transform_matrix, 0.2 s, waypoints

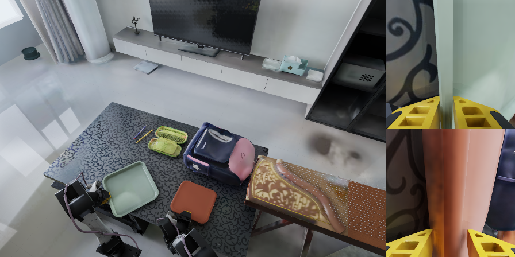R 262 -35 37, 86 -6 -50, 50 -1 87, 28. L 213 429 20, 47 -40 -79, 61 -51 61, 9. Camera -113 -198 1214, 62 22 -75, 33 -94 0
right matrix: 0.053 0.499 0.865 0.262 0.998 -0.006 -0.058 -0.035 -0.024 0.867 -0.499 0.037; gripper: 0.028
left matrix: 0.644 0.607 0.465 0.213 0.765 -0.507 -0.398 0.429 -0.006 0.612 -0.791 0.020; gripper: 0.009

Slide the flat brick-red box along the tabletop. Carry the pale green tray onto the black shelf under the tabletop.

right matrix: 0.052 0.508 0.860 0.264 0.999 -0.013 -0.052 -0.033 -0.015 0.862 -0.508 0.038; gripper: 0.000
left matrix: 0.644 0.607 0.465 0.213 0.765 -0.507 -0.398 0.430 -0.006 0.612 -0.791 0.020; gripper: 0.000
